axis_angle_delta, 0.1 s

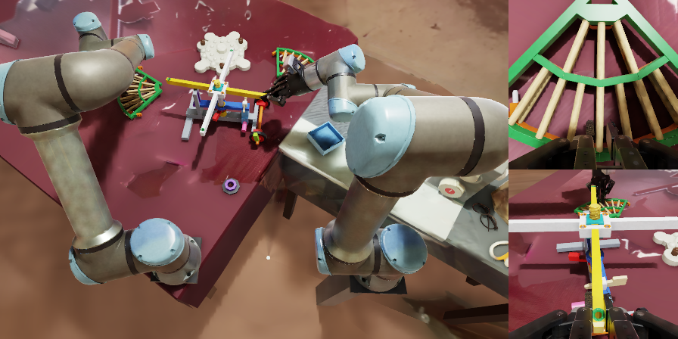R 497 36 184, 16 74 -65, 98 -21 0, 13. L 651 602 32, 2 0 -100, -98 -18 -2, 16. Camera -198 44 975, 47 3 -88, 3 -100 -1

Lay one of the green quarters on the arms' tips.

right position: 0.0 0.0 0.0; rotation: -0.10 0.55 0.83 0.1; gripper: 0.0
left rotation: -0.02 0.97 0.25 0.2; gripper: 1.5
